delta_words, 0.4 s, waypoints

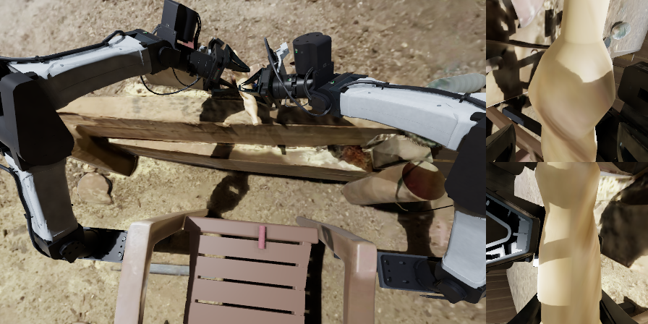R -7 426 365, -88 38 27, 42 90 10, 32. L -27 425 404, 86 51 4, 50 -85 16, 70. Camera 564, -3 94 35, 100 4 0

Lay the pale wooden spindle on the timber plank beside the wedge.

R down 1 near 1 tipaway 0 close 12 L away 1 tipaway 0 close 50
